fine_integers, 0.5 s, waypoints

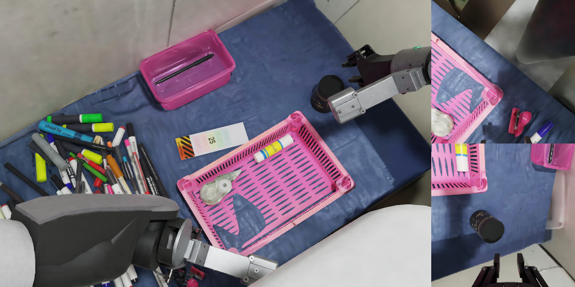R 341 -396 168, 53 0 -85, 85 -1 53, 25. L 217 41 101, -5 -12 -99, -66 75 -6, 57. Camera 124 51 900, 30 -19 -94, -54 -84 0
34051,-39581,16776,19165,18898,5478,2453,21703,4122,10080,10750,-28581,1401,5735

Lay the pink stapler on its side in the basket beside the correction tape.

34061,-39572,16799,19156,18895,5477,2344,20169,6741,9623,7077,-28493,671,5804
